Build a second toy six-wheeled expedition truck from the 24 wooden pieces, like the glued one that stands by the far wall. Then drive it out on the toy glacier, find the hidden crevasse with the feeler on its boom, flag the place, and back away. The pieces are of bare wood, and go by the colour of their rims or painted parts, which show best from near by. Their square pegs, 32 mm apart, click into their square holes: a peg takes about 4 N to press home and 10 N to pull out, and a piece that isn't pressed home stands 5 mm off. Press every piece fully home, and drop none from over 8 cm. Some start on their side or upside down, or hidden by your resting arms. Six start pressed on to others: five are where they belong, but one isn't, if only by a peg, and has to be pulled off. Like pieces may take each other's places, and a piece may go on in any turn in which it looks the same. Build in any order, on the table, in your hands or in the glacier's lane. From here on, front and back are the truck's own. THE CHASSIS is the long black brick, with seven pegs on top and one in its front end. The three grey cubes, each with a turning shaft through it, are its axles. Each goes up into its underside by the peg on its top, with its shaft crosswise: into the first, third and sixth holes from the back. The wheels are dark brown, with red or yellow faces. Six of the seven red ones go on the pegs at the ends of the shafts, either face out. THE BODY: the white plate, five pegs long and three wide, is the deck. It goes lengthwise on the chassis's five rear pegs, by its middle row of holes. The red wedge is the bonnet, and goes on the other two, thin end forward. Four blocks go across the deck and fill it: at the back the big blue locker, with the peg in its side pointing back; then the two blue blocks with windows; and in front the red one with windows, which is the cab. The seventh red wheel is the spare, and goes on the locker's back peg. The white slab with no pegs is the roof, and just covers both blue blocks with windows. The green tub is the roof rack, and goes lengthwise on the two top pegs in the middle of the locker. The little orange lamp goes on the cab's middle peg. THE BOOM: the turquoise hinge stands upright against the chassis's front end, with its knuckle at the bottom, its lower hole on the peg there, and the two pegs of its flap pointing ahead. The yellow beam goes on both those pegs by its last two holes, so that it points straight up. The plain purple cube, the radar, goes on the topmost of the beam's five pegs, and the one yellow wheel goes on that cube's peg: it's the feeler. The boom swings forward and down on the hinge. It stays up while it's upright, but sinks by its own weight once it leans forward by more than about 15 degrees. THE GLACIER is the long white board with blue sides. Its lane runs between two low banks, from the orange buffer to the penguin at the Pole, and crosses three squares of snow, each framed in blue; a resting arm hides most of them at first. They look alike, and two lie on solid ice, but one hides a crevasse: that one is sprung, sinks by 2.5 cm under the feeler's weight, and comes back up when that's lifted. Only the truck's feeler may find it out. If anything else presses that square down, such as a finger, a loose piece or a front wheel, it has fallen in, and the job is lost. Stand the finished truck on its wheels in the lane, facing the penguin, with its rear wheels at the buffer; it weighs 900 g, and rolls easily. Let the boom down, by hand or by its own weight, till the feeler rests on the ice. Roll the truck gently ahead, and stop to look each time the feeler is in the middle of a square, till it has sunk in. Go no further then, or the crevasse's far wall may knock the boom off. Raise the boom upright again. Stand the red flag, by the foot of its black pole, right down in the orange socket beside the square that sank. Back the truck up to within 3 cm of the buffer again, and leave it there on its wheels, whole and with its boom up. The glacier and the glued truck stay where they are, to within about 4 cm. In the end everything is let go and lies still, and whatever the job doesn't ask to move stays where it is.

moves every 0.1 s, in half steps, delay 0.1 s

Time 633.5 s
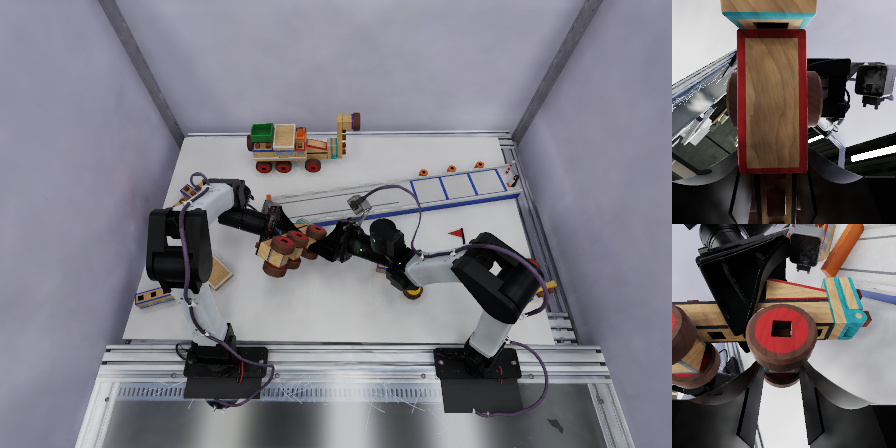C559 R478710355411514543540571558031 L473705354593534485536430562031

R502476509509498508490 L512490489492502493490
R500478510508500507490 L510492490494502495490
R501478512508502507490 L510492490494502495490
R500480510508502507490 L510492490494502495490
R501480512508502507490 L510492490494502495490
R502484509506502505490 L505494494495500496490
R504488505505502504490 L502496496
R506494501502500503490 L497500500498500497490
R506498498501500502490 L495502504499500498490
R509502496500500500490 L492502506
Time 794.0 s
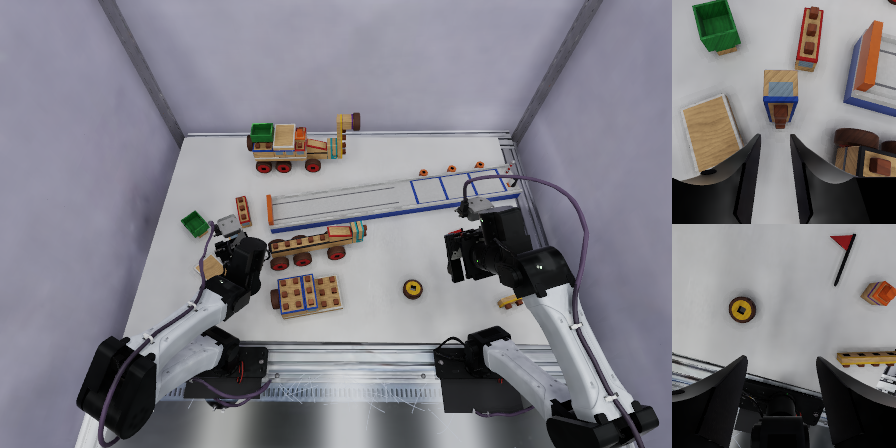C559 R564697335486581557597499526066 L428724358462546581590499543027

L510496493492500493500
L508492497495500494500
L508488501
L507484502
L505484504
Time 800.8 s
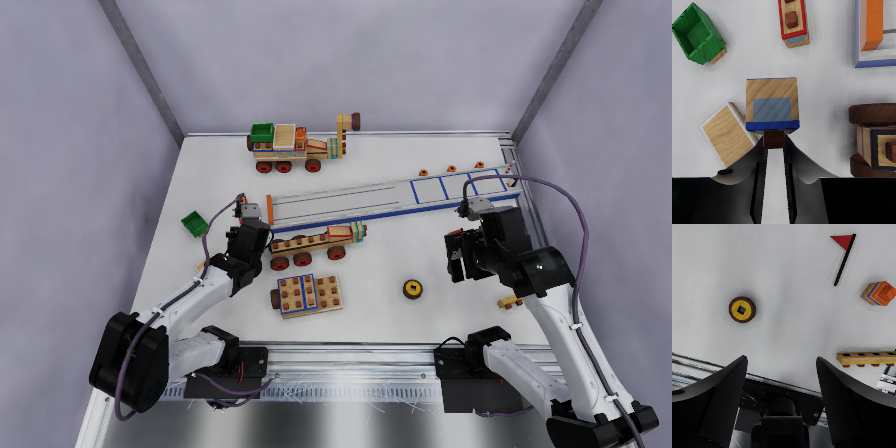C559 R564697335486581557597499526066 L430724360469562572594533511013

L550444493464584559490
L551448495464586559490
L555452497468588558490
L558454497470588557490
L562456499472588556490
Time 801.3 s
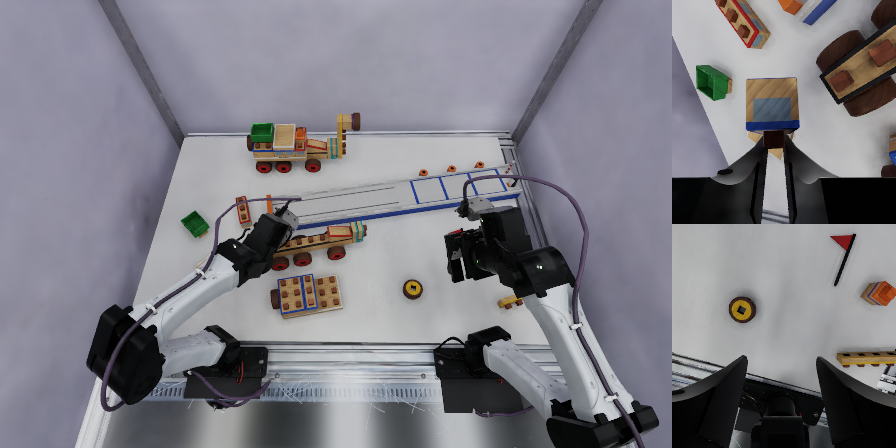C559 R564697335486581557597499526066 L438717355480572566567559456013

L564456500473588555490
L569460499474590552490
L569464496475590551490
L572468494477590549490
L576472491477590549490
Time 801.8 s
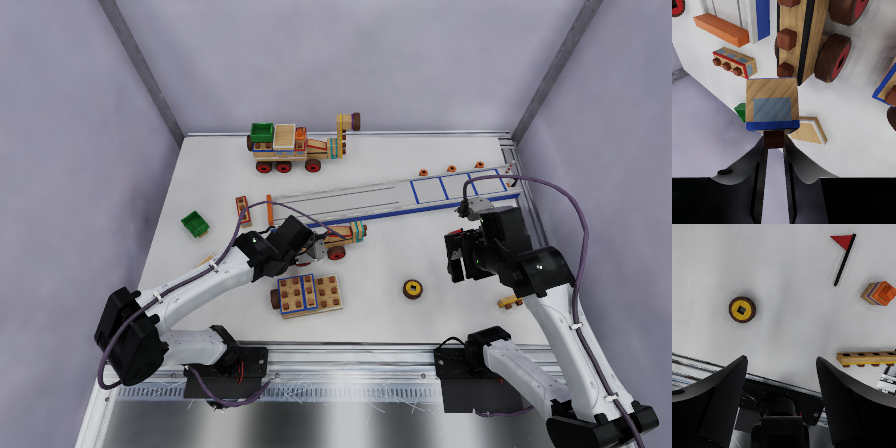C559 R564697335486581557597499526066 L448712352486580558511560421013

L580476488479590548490
L582480486477590547490
L584486483479590545490
L586492479481590544490
L587498473482590543490
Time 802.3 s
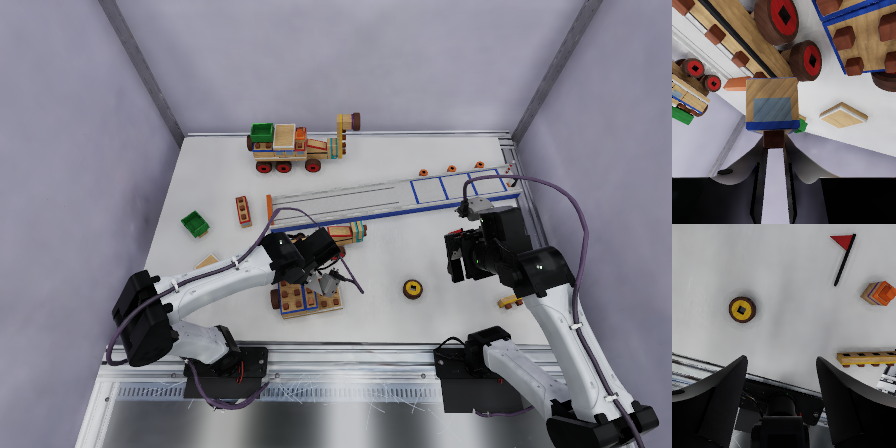C559 R564697335486581557597499526066 L460711348487585551450539422013

L591504468481590541490
L593512464483588540490
L596520461483586537490
L591534458487578532490
L588546457487570527490
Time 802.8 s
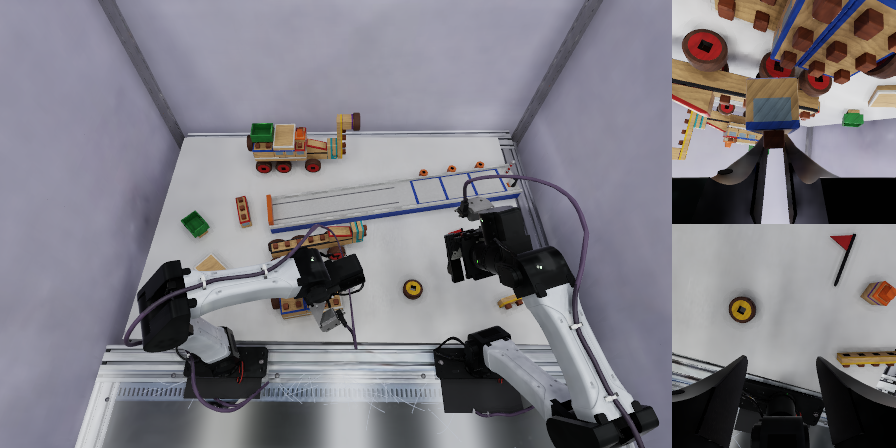C559 R564697335486581557597499526066 L474714340487588546410509457013

L570554470492548513490
L557564483496530501490
L531568492498516497490
L512572493499508498490
L510550497499506496490
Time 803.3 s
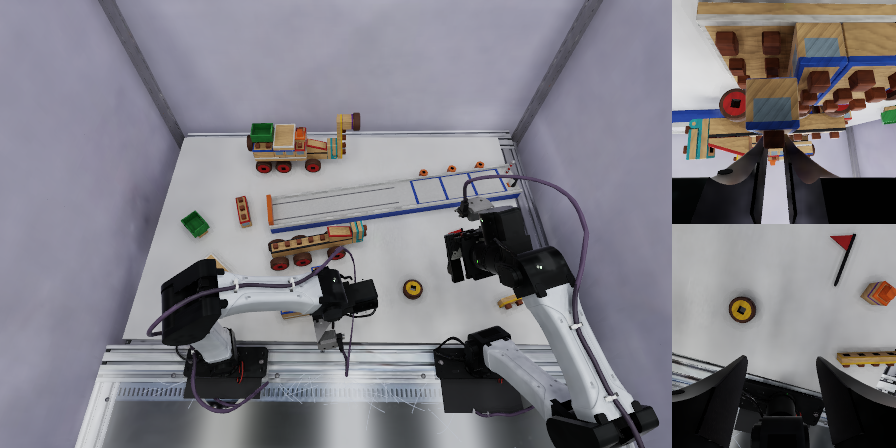C559 R564697335486581557597499526066 L481724335486588546402495480013

L514538495495504494490
L510536490489504496490
L508520491492504496490
L508512494496504495490
L509510496496504495490
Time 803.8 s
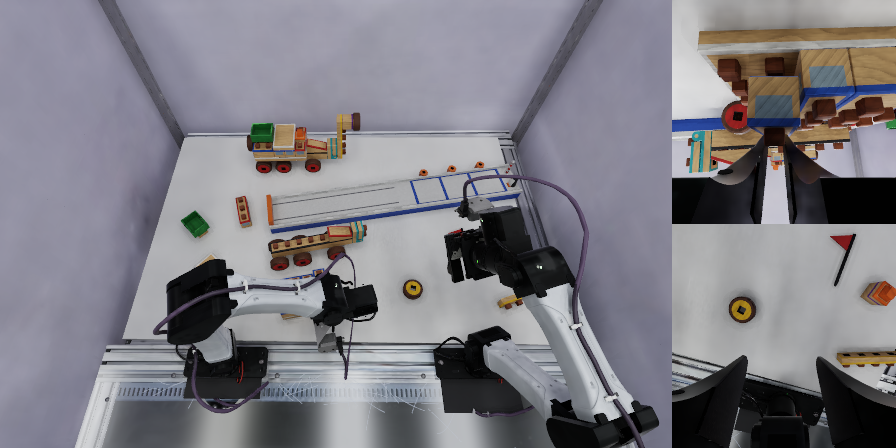C559 R564697335486581557597499526066 L482729335486588545402495481013

L509506498
L507502500
L507500500
L506500501
L504498499
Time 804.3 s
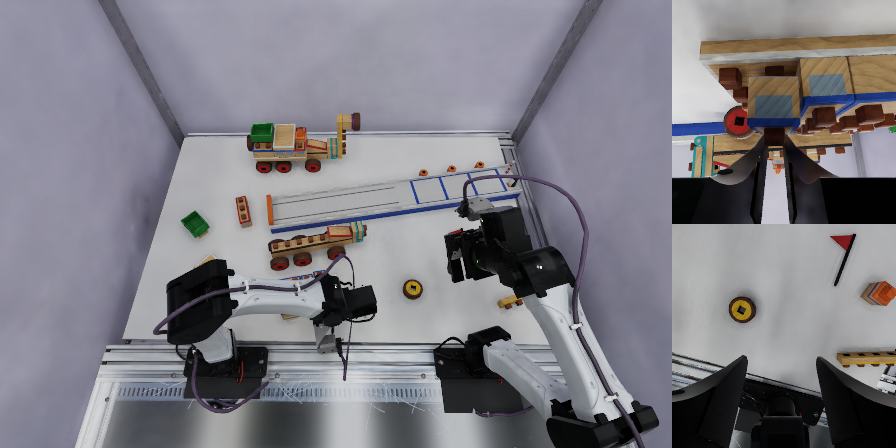C559 R564697335486581557597499526066 L482730334487589544402495482013

L503498500
L503498500
hold
L503498500
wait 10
L496502501502498496490
L491504502501496492490
L491504502501496492490
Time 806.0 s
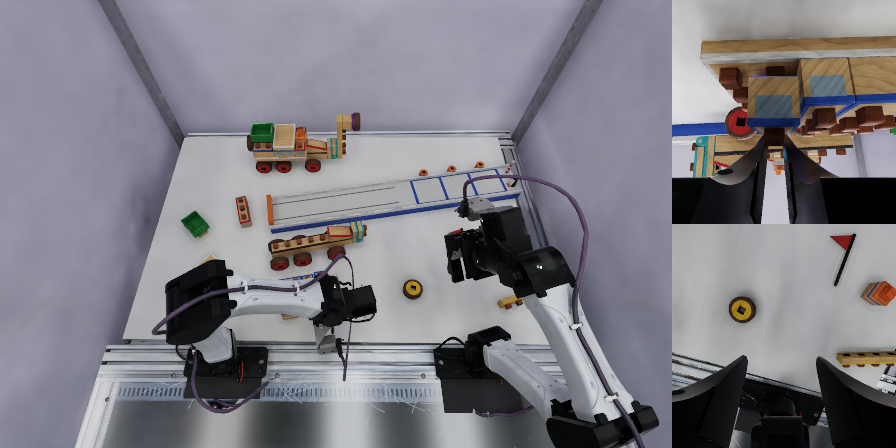C559 R564697335486581557596499526066 L482730334489589544402496483013

L492504503
L494504502
L494504502
L494504502
L494502502
L494502502
L494502502
L494502502
L496502501
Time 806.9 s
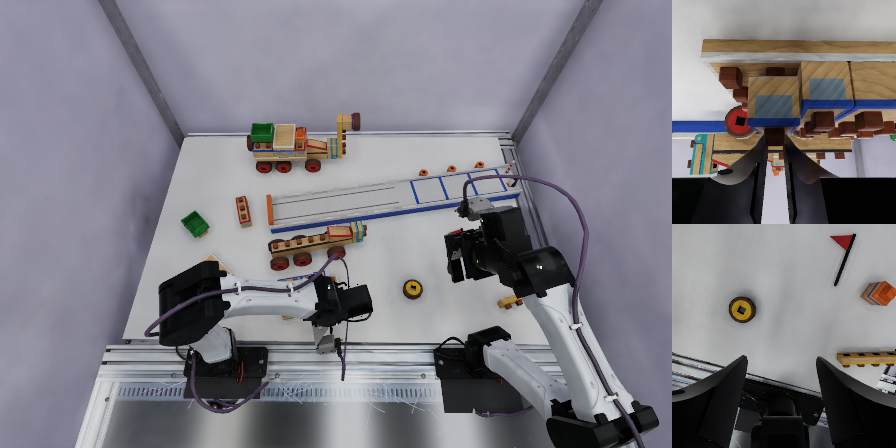C559 R564697335486581557596499526066 L482730334492590544402500482013

L496502501
L496502501
L496502501
L496502501
L496502501
L496502501
L496502501
hold
L496502498
L496500495501498504490
L498500494
L499500496
L499498496
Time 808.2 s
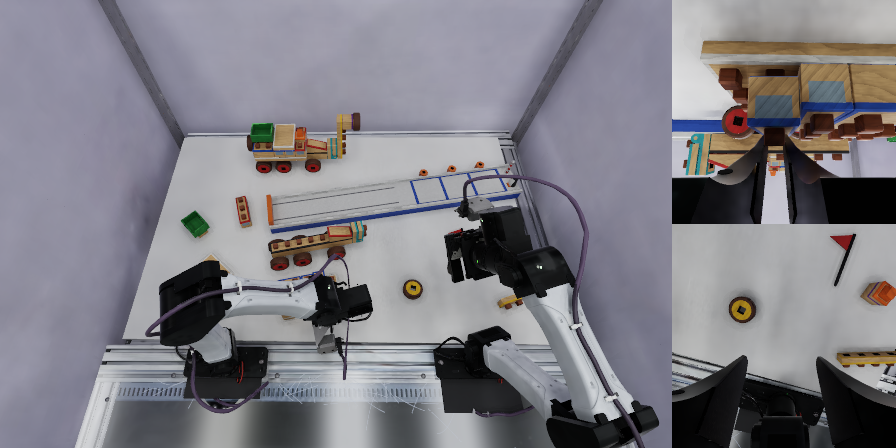C559 R564697335486581557596499526066 L482731334492589544402501480013

L499496496
L501496494
L499496496
L498496497
L499496498
L499496498
hold
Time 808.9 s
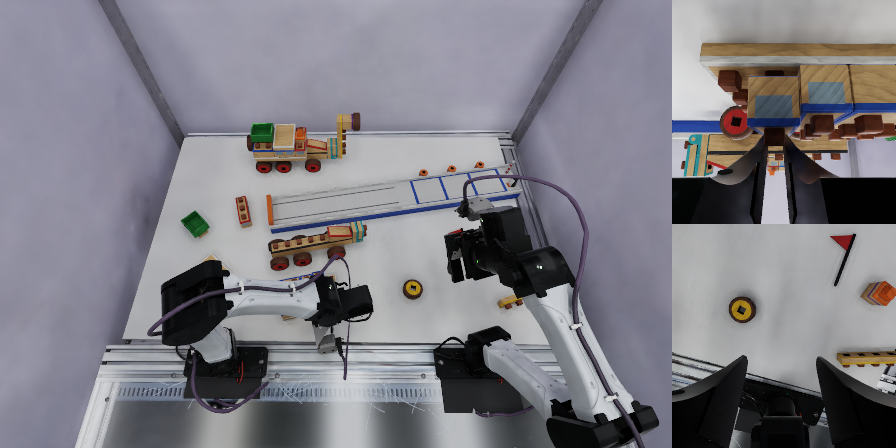C559 R564697335486581557596499526066 L481731334490589544402499479013

hold
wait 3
L497516490493502500490
L492532479485500504490
L486544471479500505490
L484554465475500506490
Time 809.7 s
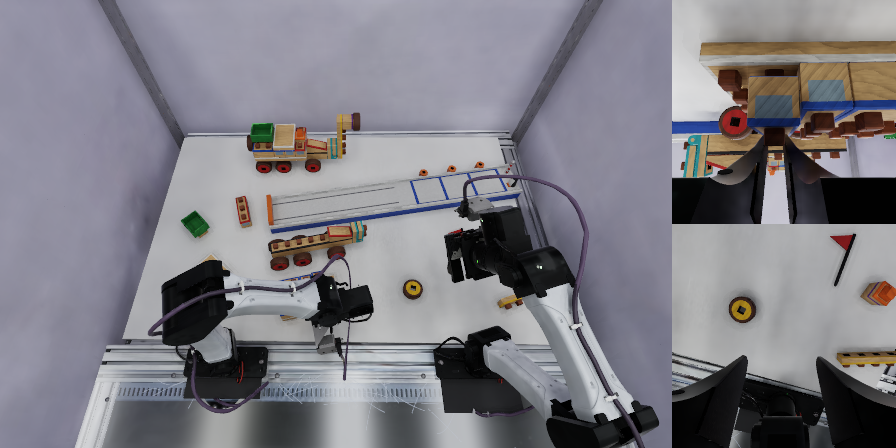C559 R564697335486581557596499526066 L481731334489589544402498480013

L481558461472500506490
L480556463472498506490
L478562457470498507490
L477566455468498507490
L474572452464498509490
L474574447462498509490
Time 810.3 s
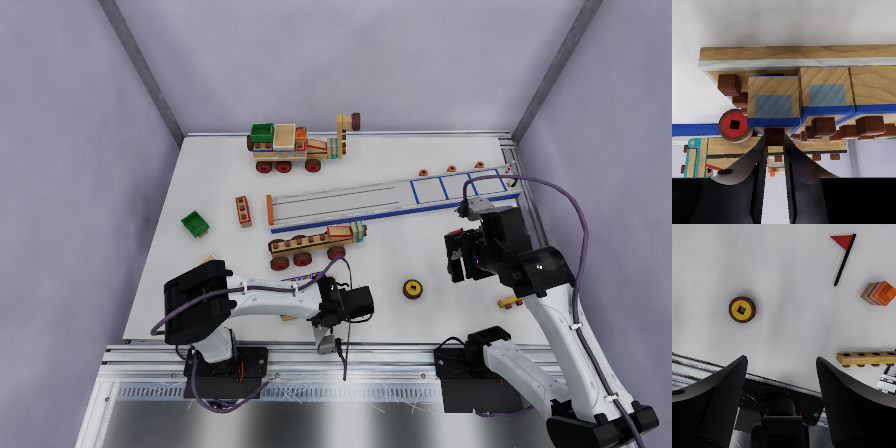C559 R564697335486581557596499526066 L481732334488589544402497480013

L471580444460498510490
L469582441459498508490
L469582441457498509490
L469582441457498509490
L469582441457498509490
L470582440457498509490
L470582440459498508490
L470582440457500509490
L470582440459498508490
L470582440459498508490
L470582440459498508490
L469582441457498509490
L473584443459498508490
L476584443459496508490
L477584442459498508490
L477584442459498508490
L477582442459498508490
L477582442459498508490
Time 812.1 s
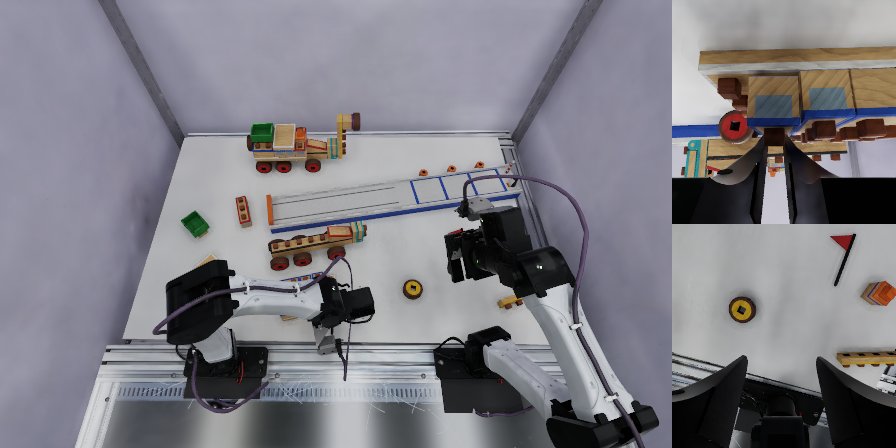C559 R564697335486581557596499526066 L481732334488589544402497480013

L477582442459498508490
L477582442459498508490
L477582442459498508490
L476582443459498508490
L481566457469498505490
L487548472478498504490
L495532486490498503490
L498516501500500500490
L498516501
L498518501
L499518498
L499518498
L499518498
L499518498
L499518498
L499520498
L496534488487498500490
L496548478479496498490
L495548479479496498490
L493556470474496499490
L492564466470496500490
L490570460467496499490
L490570460467496499490
L489574456464494499490
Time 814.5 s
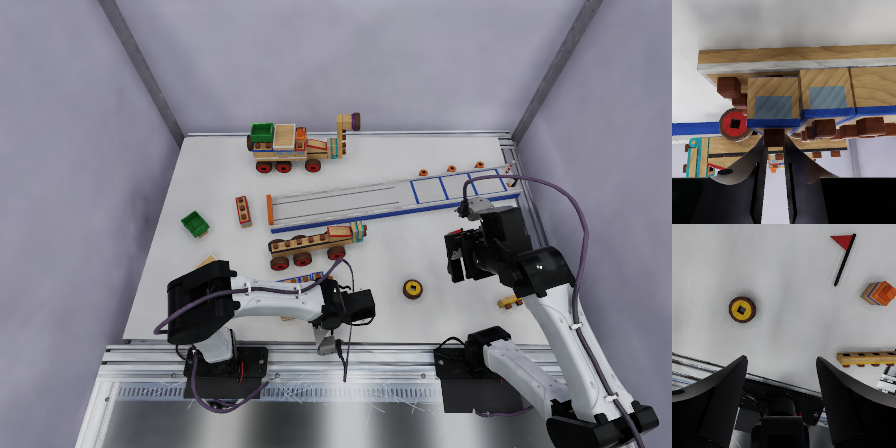C559 R564697335486581557596499526066 L481732334487588546402496480013

L490578453462494499490
L489582448460494500490
L487586445456494501490
L487590442453494500490
L486590441453494500490
L486590441453494500490
L486590441453494500490
L486590441453494500490
L486590441453494500490
L486590441453494500490
L486590441453494500490
L486590441453494500490
L486590441453494500490
L472598429454496502490
L459604418455496503490
L454608415455498506490
L455600419452496506490
L452594421446496508490
L456594423440496510490
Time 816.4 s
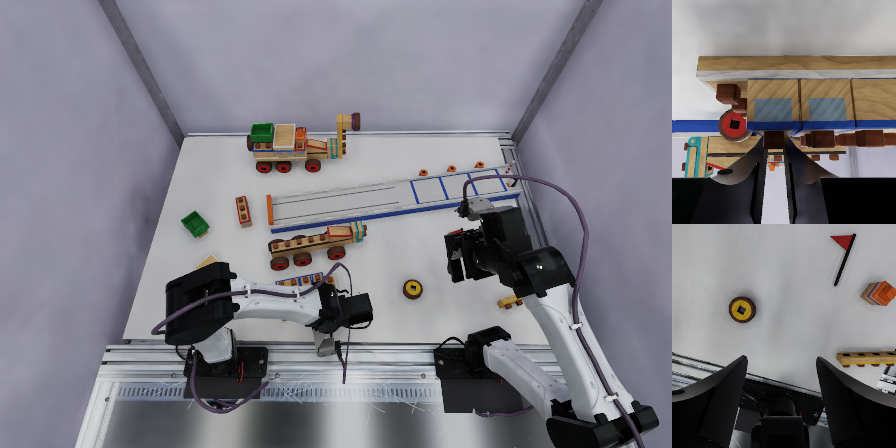C559 R564697335486581557596499526066 L481733334489587548402499480013

L460592425438496514490
L466592423439498515490
L470594423439498518490
L472596421443498517490
L473596420447498516490
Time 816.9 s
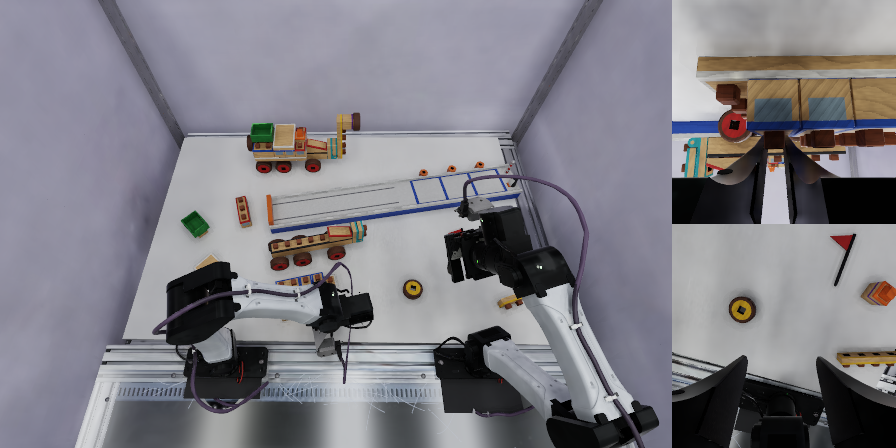C559 R564697335486581557596499526066 L481733334488587548402498480013

L469598418451498511490
L465600419453496507490
L460596420451496504490
L456598421446496505490
L463594423444496504490
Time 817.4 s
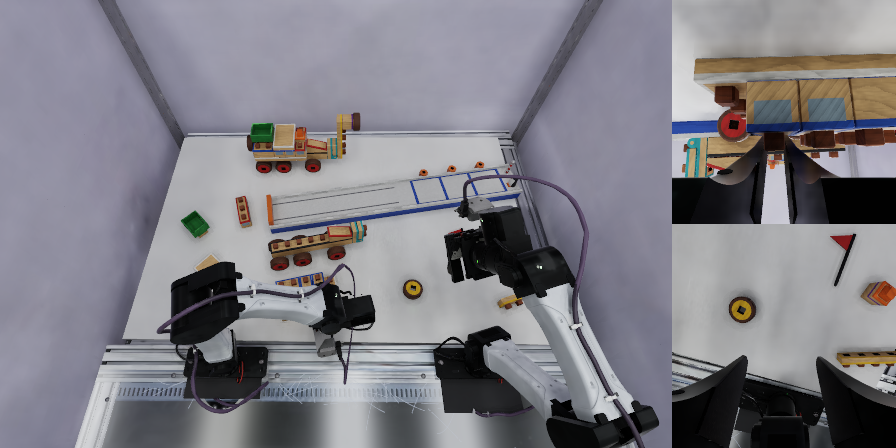C559 R564697335486581557596499526066 L481733334487586549402497479013

L466594423442496508490
L463594423441496511490
L463596420440498512490
L463596420441498511490
L463596420441498511490
L463596420441498511490
L463596420441498511490
L463596420441498511490
L463596420441498511490
L473570440454498509490
L480544460469498505490
L489520481485498504490
L498494501498500501490
L497496500
L497496500
hold
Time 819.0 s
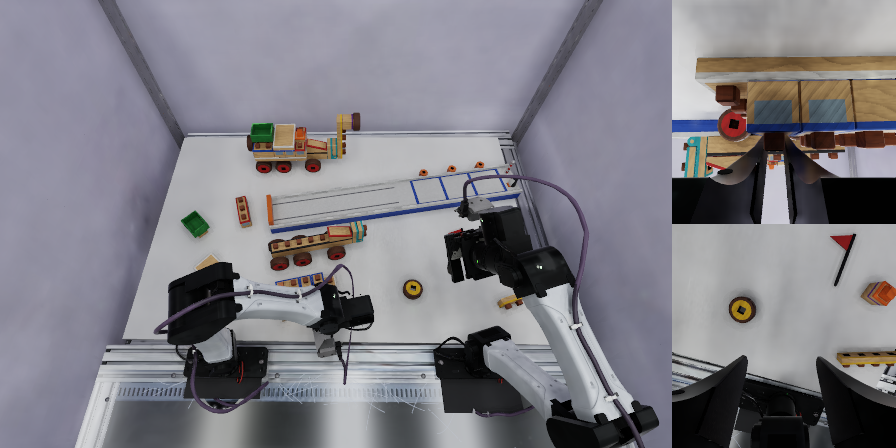C559 R564697335486581557596499526066 L481733334488586549402498479013

hold
L498500501
L498502501500500500490
L498502501500500500514
L498502501500500500514
L498502501500500500513
L504502502
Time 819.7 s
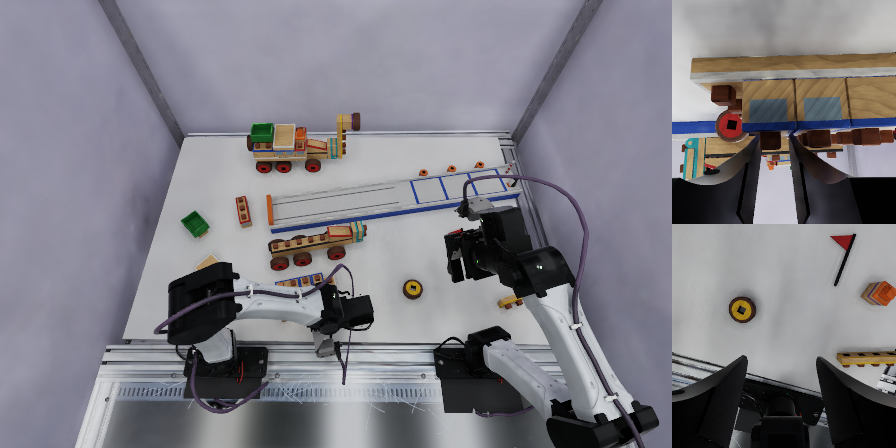C559 R564697335486581557596499526066 L480733333486586549402496479025

L507502502
L507502502
L507502502
L496484481500494500500
L485468456501490504500
L488446434499490506500
L495432419498492504500
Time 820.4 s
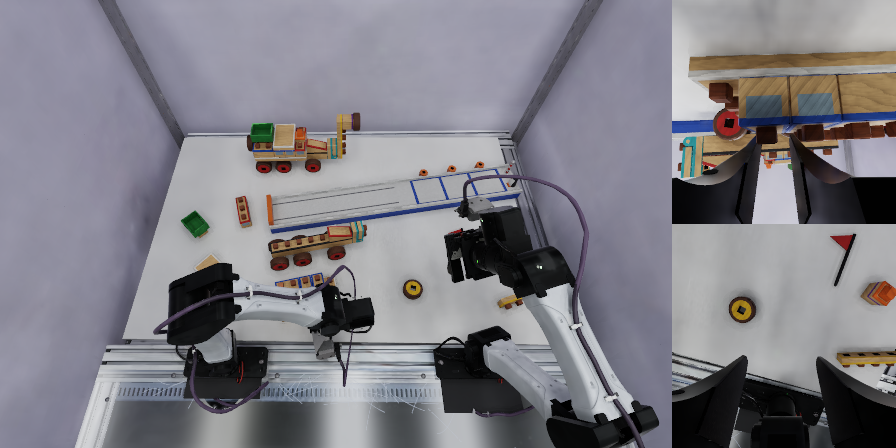C559 R564697335486581557596499526066 L480731331485586549403495478026

L497428445494480502500
L494430472488468501500
L487438522482448499500
L478452558477434499500
L465472588474424499500
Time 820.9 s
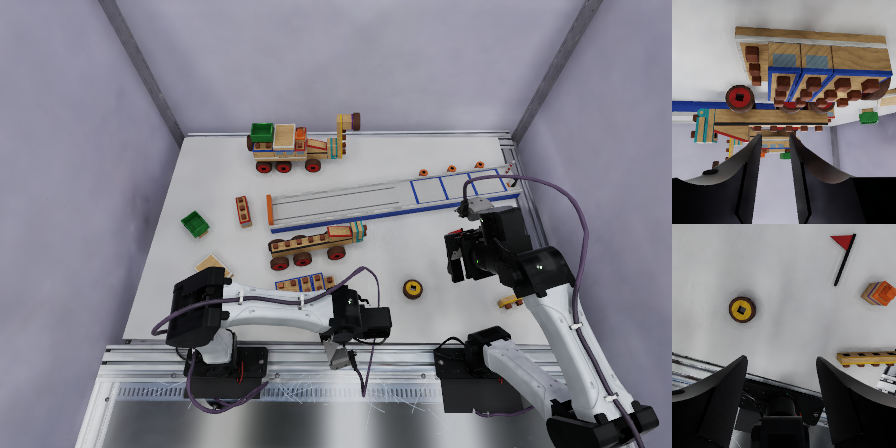C559 R564697335486581557596499526066 L485717325483589543406499466026

L461482596473424497500
L455492598474428492500
L454496599474430489500
L445504598476432488500
L443510597476434485500
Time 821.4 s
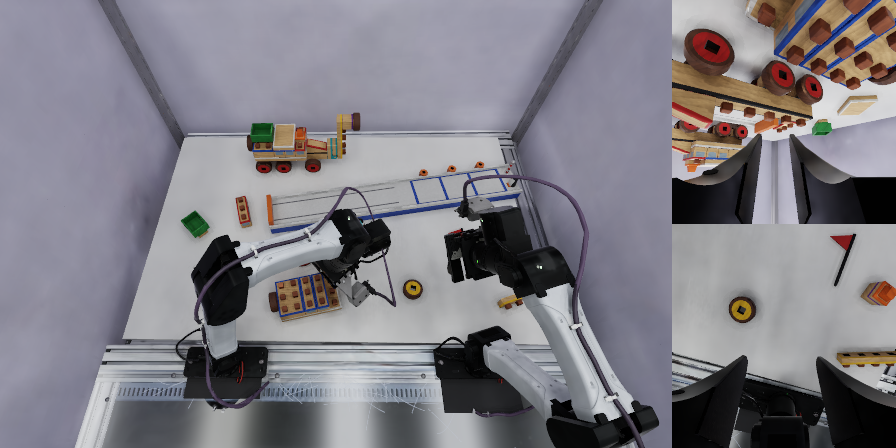C559 R564697335486581557596499526066 L479713349474594521433498426026

L433518594480436483500
L427520594481436481500
L421524591483438480500
L419528590486438478500
L411534585489440478500
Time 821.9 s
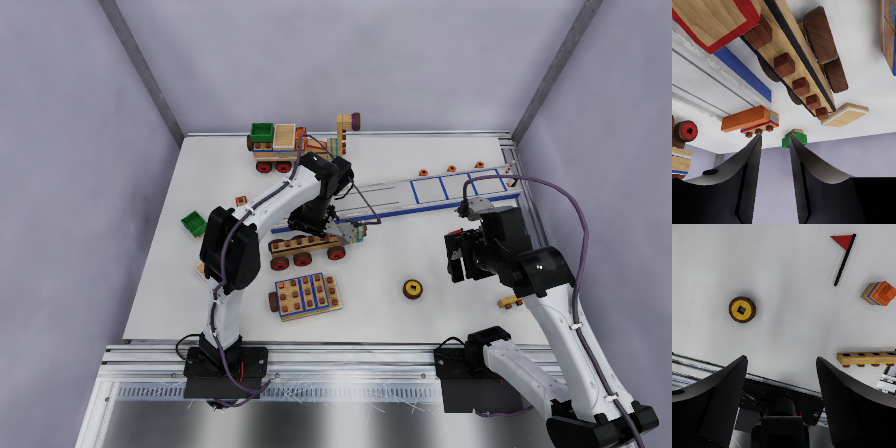C559 R564697335486581557596499526066 L464716373478598504470497405026

L408538581491440477500
L404542579495442476500
L398544578498444474500
L396548575504448475500
L397552579511452474500
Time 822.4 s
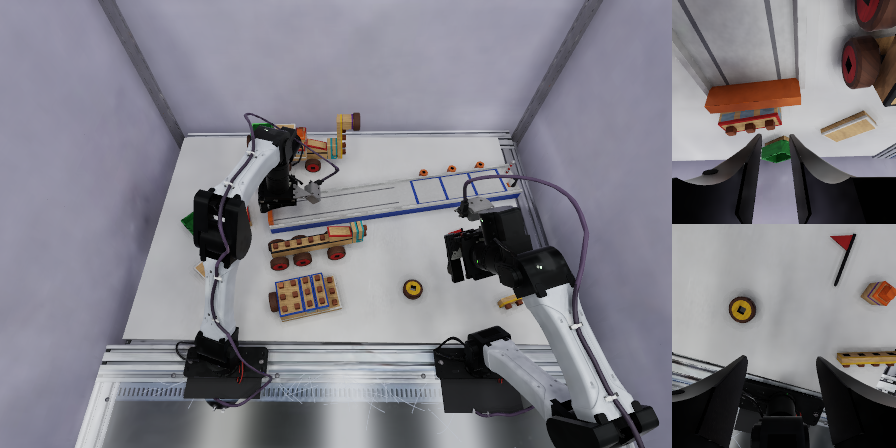C559 R564697335486581557596499526066 L441723390489599495508496400026

L418548561512464479500
L438542544513474483500
L476526525510486487500
L502516516507494490500
L516514505503498490500
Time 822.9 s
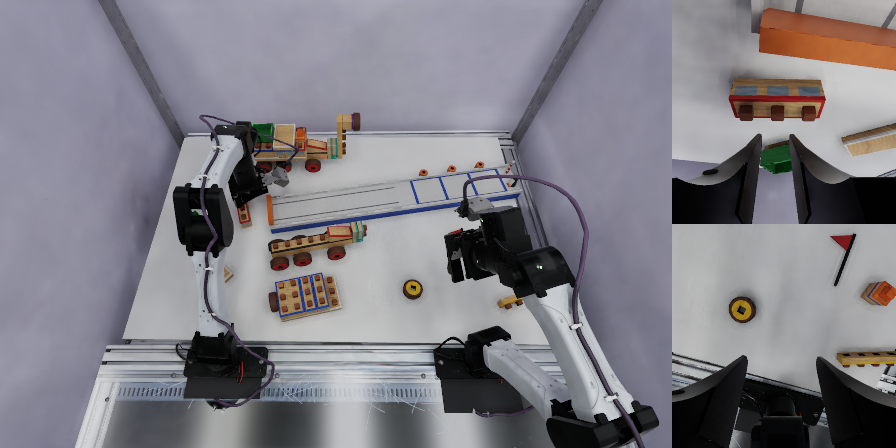C559 R564697335486581557596499526066 L423729399496600499529500404026

L517510503501498492500
L517510500501498492500
L516510501500500493500
L514508499
L510504500
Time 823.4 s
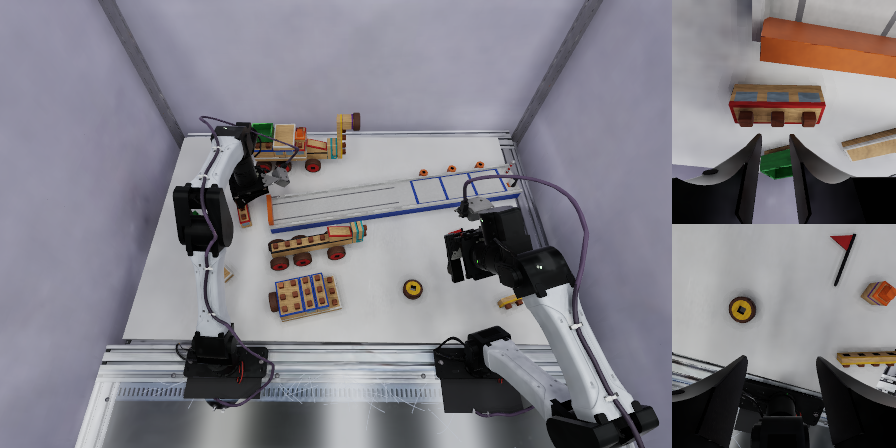C559 R564697335486581557596499526066 L424730399499600499529500404026

L507504500
L504502499
hold
hold
hold
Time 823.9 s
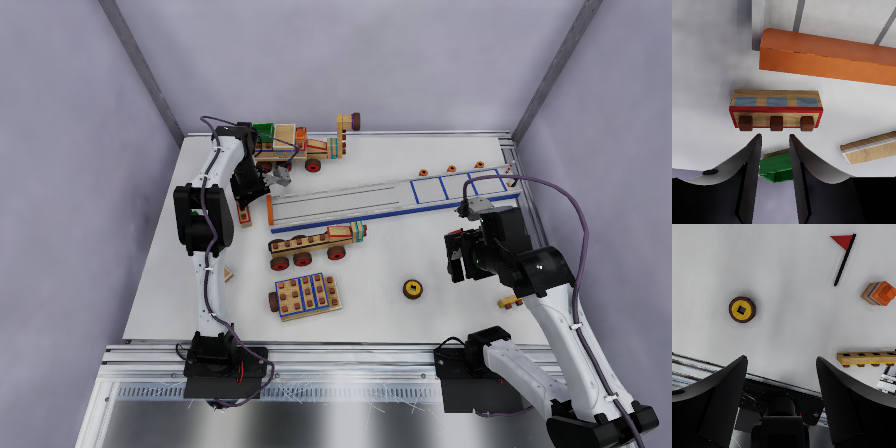C559 R564697335486581557596499526066 L425730399500600499529499404026

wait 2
L496512498
L494520499500500503500
L493524500
L491520504502502503500
L490514507
L489516506
L486514505
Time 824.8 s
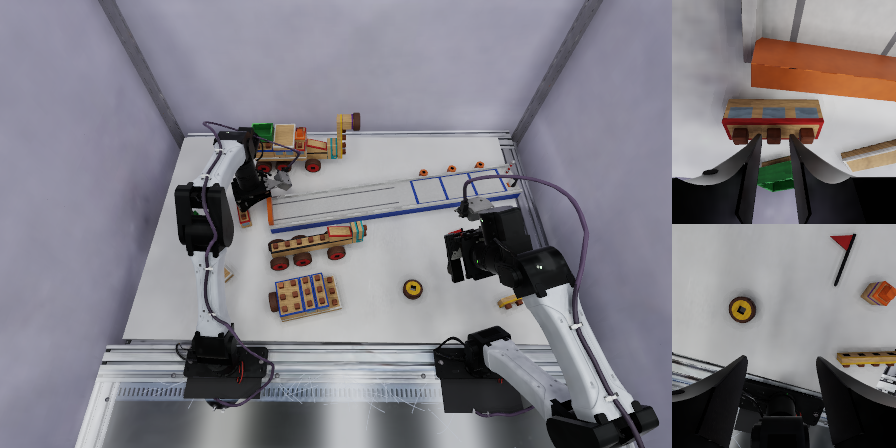C559 R564697335486581557596499526066 L425735398500600499529499404026

L485514506
L486508505
L488502507
L489502506
L489502506
L489502506502502503494
L489502506502502503494
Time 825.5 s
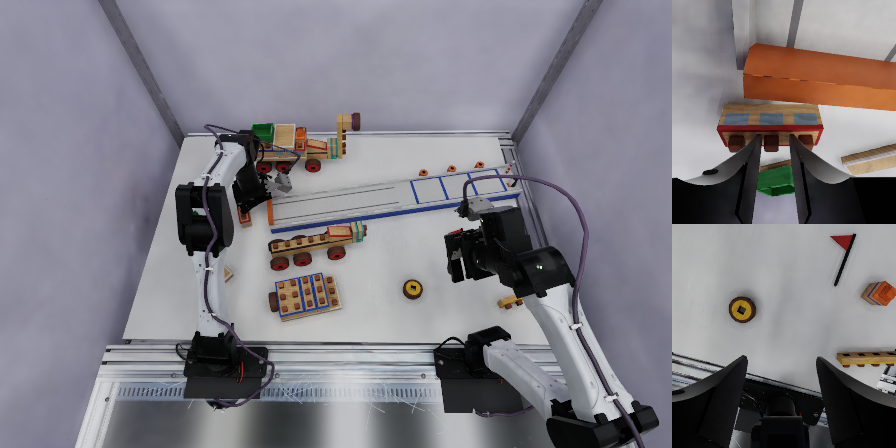C559 R564697335486581557596499526066 L425736398500600498529498404025

L491502504502502503495
L491502502
L491502502
L491502502
L491502502500502503480
L491502502500502503480
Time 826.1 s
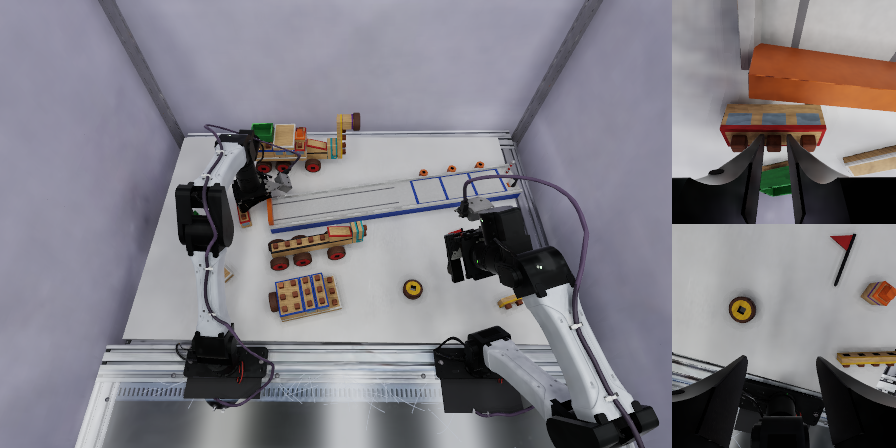C559 R564697335486581557596499526066 L425736399500600499529499404017

L493502500500502503488
L493502498500500503488
L494502495498500501488
L494502495
L495502496
L494502495
L494502495
L494502495
L494502495
L494502495
L494502495
L490482480490500503490
L488462464481498501490
L503432453480496503490
L521406447480494503490
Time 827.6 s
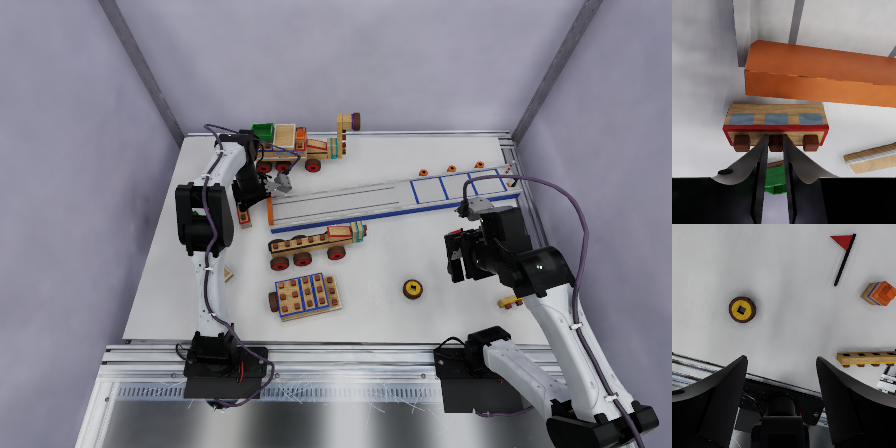C559 R564697335486581557596499526066 L424735398499600497528497404013

L566392444490492503490
L604388435497492502490
L641392418504494502490
L655382413512494499490
L647384403516492498490
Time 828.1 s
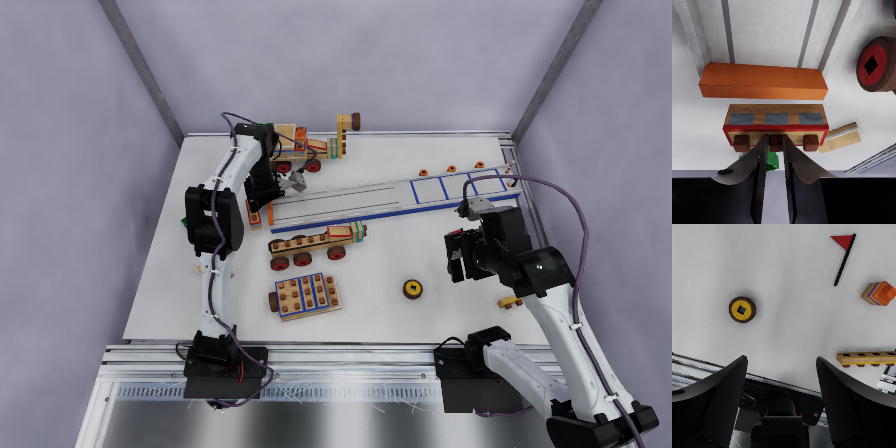C559 R564697335486581557596499526066 L439724389497600491527492404013

L639398395514488495490
L640420384510488490490
L636434374506488491490
L626444367506488491490
L622448365507488490490
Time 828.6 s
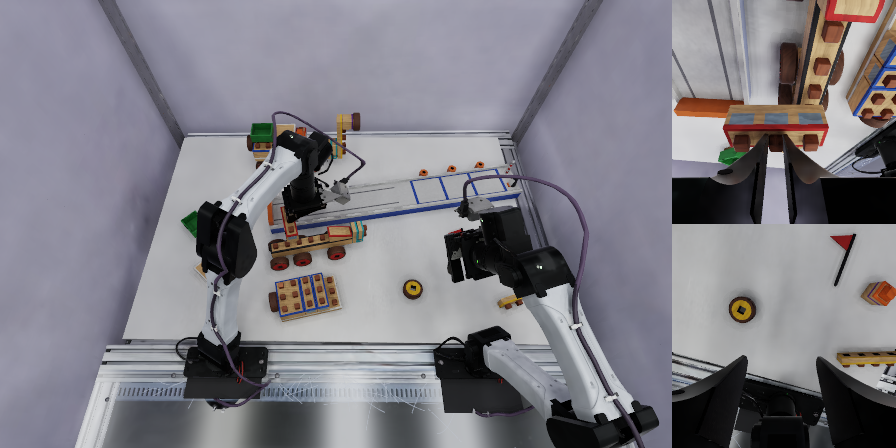C559 R564697335486581557596499526066 L467712371497600499524500403013

L614458358508488487490
L612466359508490484490
L602488372509492481490
L597506389507494480490
L573538424505494484490
